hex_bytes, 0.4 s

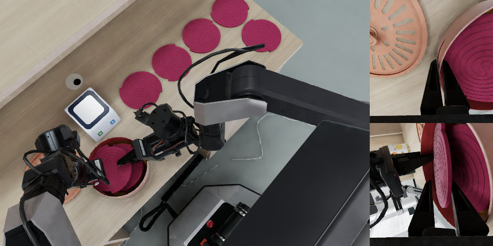R -153 790 157, -86 42 -28, 40 91 13, 22. L -248 814 127, -3 99 14, 96 -1 29, 3. Camera 856, 0 95 31, 100 0 0

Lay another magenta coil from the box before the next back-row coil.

8007B38057E37EB810FD0800800800800800800FFF
